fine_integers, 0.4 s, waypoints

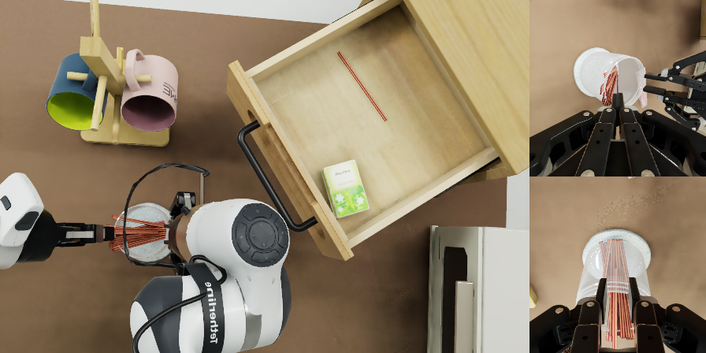R 539 -64 106, -1 35 -94, -100 -5 -1, 23. L 535 36 134, 4 -62 -79, 6 -79 62, 3. Camera 553 -140 1010, 10 -8 -99, 5 -99 9
53917,-6391,10602,-20827,19724,3690,2303,53476,3640,13419,24755,847,197,259

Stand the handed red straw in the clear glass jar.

53446,-6557,9920,-20919,19789,3740,2347,53676,3005,12888,24774,740,163,1373
